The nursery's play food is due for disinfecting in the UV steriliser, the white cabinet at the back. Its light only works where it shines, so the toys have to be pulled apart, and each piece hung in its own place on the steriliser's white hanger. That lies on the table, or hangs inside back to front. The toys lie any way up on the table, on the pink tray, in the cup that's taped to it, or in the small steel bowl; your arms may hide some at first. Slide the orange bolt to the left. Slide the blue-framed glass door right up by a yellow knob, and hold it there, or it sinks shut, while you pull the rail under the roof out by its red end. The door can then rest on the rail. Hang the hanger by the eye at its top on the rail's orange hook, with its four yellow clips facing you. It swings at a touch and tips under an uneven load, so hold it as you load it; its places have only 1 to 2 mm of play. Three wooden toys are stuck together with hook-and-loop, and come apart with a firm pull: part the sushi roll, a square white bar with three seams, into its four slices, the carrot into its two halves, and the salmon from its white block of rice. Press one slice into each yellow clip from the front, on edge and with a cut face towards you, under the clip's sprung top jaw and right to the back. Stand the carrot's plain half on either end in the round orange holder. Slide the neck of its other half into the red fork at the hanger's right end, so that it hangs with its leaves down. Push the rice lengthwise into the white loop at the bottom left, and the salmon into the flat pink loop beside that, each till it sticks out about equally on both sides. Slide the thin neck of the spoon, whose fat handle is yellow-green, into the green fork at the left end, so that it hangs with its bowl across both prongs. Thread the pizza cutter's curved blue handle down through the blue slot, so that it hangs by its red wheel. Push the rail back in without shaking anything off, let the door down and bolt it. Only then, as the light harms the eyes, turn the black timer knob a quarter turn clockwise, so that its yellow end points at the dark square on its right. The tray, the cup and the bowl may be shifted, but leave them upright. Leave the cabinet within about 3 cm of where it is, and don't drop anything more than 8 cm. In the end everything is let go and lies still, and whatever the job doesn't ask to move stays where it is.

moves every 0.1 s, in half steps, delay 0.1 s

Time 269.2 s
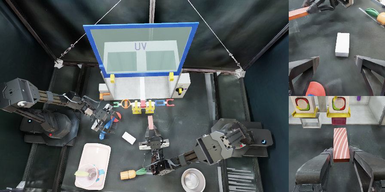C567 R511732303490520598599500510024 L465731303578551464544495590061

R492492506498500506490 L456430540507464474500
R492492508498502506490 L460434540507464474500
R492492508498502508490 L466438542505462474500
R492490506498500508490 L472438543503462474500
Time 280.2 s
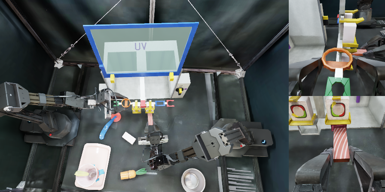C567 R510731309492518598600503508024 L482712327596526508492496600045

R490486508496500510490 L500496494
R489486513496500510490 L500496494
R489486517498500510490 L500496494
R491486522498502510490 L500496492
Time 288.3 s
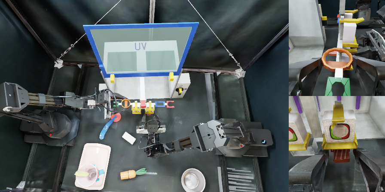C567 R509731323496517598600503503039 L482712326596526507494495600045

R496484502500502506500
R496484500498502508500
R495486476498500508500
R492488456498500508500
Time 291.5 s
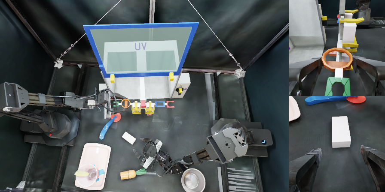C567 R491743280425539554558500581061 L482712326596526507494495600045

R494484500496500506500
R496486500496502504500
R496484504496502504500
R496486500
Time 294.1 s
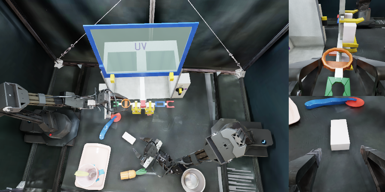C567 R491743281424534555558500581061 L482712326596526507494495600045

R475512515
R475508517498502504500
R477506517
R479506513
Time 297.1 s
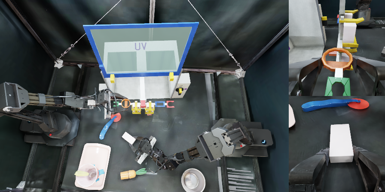C567 R483746285423533555558501581035 L482711326596526507494495600045

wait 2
R500490500
R500480500
R502462502500506500490
R506442504500510502490
R510440508500524504490
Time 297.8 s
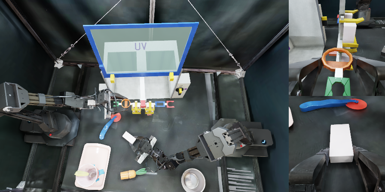C567 R484744287426534558561499579035 L482711326596526507494495600045

R512446509500534508490
R514456505500540508490
R514464505500542506490
R517478511500544504490
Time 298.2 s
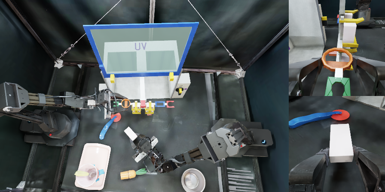C567 R486737290440531573578501563035 L482711326596526507494495600045

R517486513502546502490
R515488515502546502490
R513488515502546502490
R513488519502544502490
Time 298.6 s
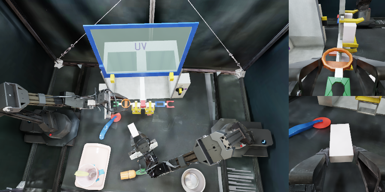C567 R489735294462529588592502539035 L482711326596526507494495600045

R513488525502546502490
R511488529502542502490
R509490530502536502490
R507492526500528502490
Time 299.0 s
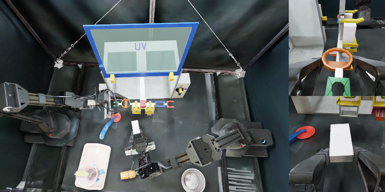C567 R491734298485528595599503515035 L482711326596526507494495600045

R503492520500518502490
R501494518500512500490
R499492516502508500490
R499492516502506500490
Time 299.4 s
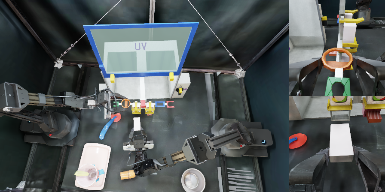C567 R492734302494528596600504505035 L482711326596526507494495600045

R499492514
R498492510
R496492504
R496494502
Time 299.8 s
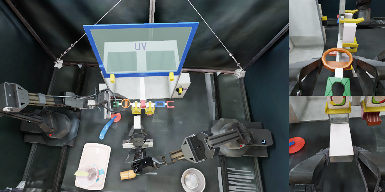C567 R492734304496528596600504503035 L482711326596526507494495600045

R498494500
R496494500
R498494500
R496494500
R498494500
R496494500
R496494500
R496494500
R496494500
R496492500
R498494500
R498496500
R498496500
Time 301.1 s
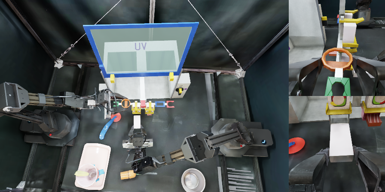C567 R492733304495527596600503504035 L482711326596526507494495600045

R498496500
R498496500
R498496500
R498496500
hold
R500496500
R500496500
hold
R500496500
R500496500
R500496498
hold
R500498500
R500498502500502498490
R498496508
R499496514
R499498520
R497498520500502500490
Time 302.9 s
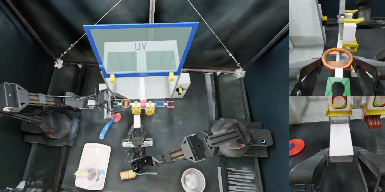C567 R492733306496527596600503503035 L482711326596526507494495600045

R499498522
R501498522500504500490
R499496514
R499496514
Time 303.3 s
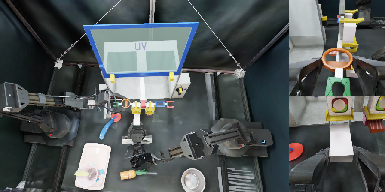C567 R492733309498527596600502501035 L482711326596526507494495600045

R499496512
R497496512
R499496514
R499496514500502500490
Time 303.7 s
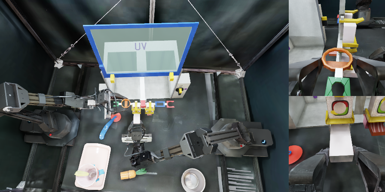C567 R491733311498527596600503501035 L482711326596526507494495600045

R500496510
R500496508
hold
hold
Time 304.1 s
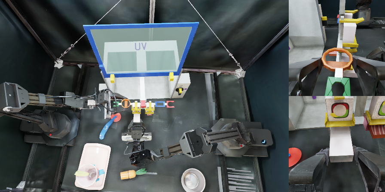C567 R492733312499527596600502500035 L482711326596526507494495600045

hold
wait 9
R500498504
R498498508
R499498516502502498490
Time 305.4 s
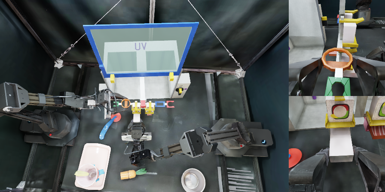C567 R491733313499527596600503500035 L482711326596526507494495600045

R501496526
R500496532
R500496534504504500490
R501498528
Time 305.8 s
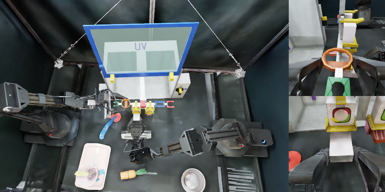C567 R491732315500527596600502500035 L482711326596526508494495600045

R501496524
R499496524
R499496528
R501496526504504500490
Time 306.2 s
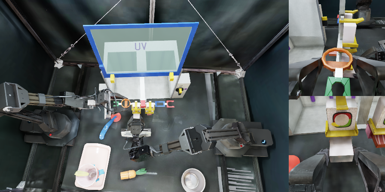C567 R491732318501527596600502499035 L482711326596526508493495600045

R501498522
R501494520
R501496516
R499496514
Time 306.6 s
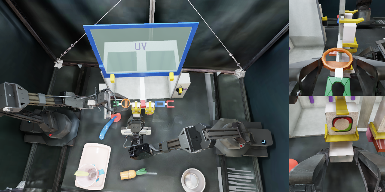C567 R491732320501526596600501498035 L482711326596526508493495600045

R499496514
R501496512
R499496512
R501498512
R499496512
R499496512
R499496512
R501496512
R499496512
R498496510
R500498508
R500498508
R499498512
R499498514
R499500518500502500490
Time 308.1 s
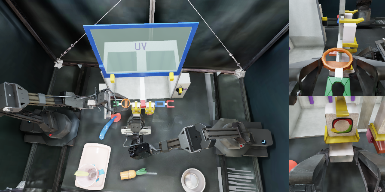C567 R491732321502526596600501498035 L482711326596526508493495600045

R499502520
R499502516
R498502508
hold
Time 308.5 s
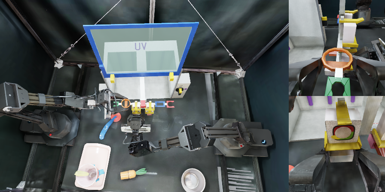C567 R491732323502526597600501497035 L482711326596526508494495600045

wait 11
R500502498
R502504496
R502504494
R504504490498500500490
R502506490
R502506490
R502504490
R502506490
R502504490
R502504492
R502504492
R502504492
R502504490
R502504490
R502504492
R502504492
R502504492
R502504492
R502504494
R502502494
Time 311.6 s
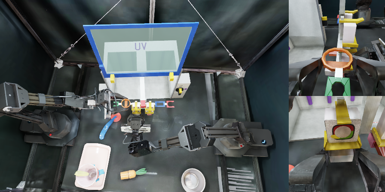C567 R491732323503527596600502497035 L482711326596526508493495600045

R500502496
R502502494
R500502494
R500502494
R502502496
hold
R500502494
hold
R502502496
R502502496 L500500500498500500518
R502500492 L498500498498500500518
R502502492 L500500500500500500516
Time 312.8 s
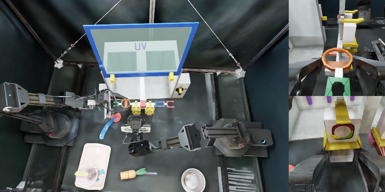C567 R491732323503527596600502496035 L482711325596526507494496600059

R502500492
R502500490 L496496504
R502500492 L494494504
R502498494 L482478503
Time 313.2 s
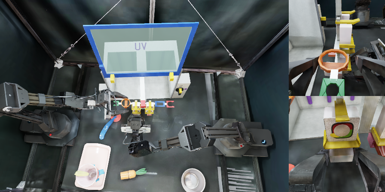C567 R491732323503527596600502497035 L482711325597525507494495600061

R502500494 L468464504
R502502496 L456454498492494502500
R502502496 L450452494486490503500
R500502496502500498516 L451462482476486505489
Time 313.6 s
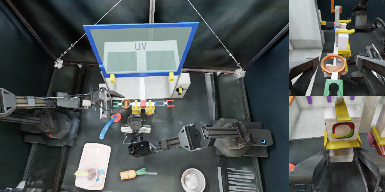C567 R491732323503527596600502497035 L476702323597525507493501600061

R500500494502500498516 L455474470468482508489
R500502496502500498514 L460486460464482510493
R500504496 L462496458461482512500
R499506482 L464508460457484514500
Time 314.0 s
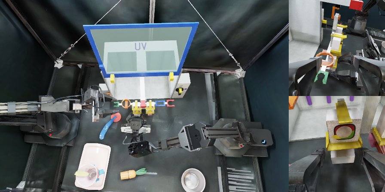C567 R491732323503527596600502496049 L470697316595530510483521596051

R499506470 L466514458457484514500
R502508450500494496500 L466524458459484518500
R503510436502490496500 L468530457461482520500
R511504441504478492513 L470536459467482524500
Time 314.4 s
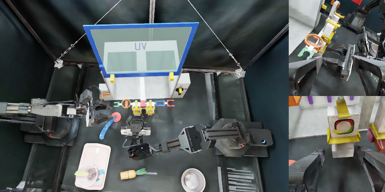C567 R491732316501527596600503498049 L464700307591541507472547583051

R520498455506468490513 L472538461477482525500
R523482473506460492508 L474542467485484529500
R523472481504456494500 L475548471486482533500
R525474483500454494500 L475556477488478537500
